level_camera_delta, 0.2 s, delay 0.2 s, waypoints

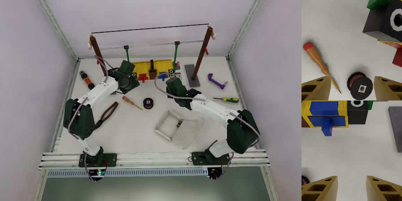R 118 790 528, -6 67 74, 100 -1 9, 30. L -120 806 553, 15 89 42, 85 -34 40, 48. Camera 950, -1 87 50, 100 1 0

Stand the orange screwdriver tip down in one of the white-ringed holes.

R500500500500500500501 L466544485456467501495
